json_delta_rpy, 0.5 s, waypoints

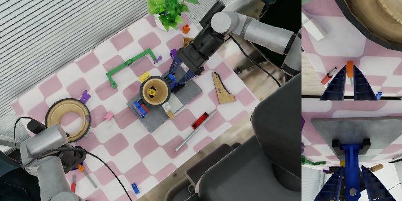R 386 -75 73, -5 70 -71, -100 -6 1, 41. L 336 406 23, -25 0 -97, 6 -100 -1, 14. Camera 153 208 1120, 20 -15 -97, -59 -81 0

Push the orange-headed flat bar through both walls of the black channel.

{"right": {"position": {"x": 0.0, "y": 0.0, "z": -0.1}, "rotation": {"roll": 0.0, "pitch": 0.0, "yaw": -0.1}, "grip": 0.39}, "left": {"position": {"x": -15.6, "y": -42.6, "z": 47.9}, "rotation": {"roll": -0.3, "pitch": 0.1, "yaw": -12.5}, "grip": 0.00}}
